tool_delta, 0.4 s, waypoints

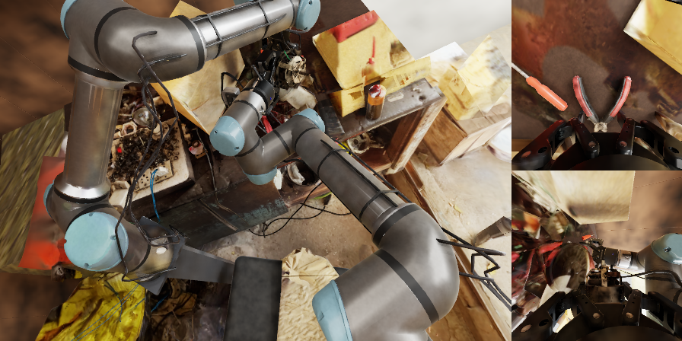R -75 621 574, 35 33 88, 4 -94 34, 78. L -98 775 724, -19 96 -22, 76 0 -65, 72. Camera 793, -20 90 39, 98 22 0

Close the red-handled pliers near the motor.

R500500500500500500477 L500500498500500500472
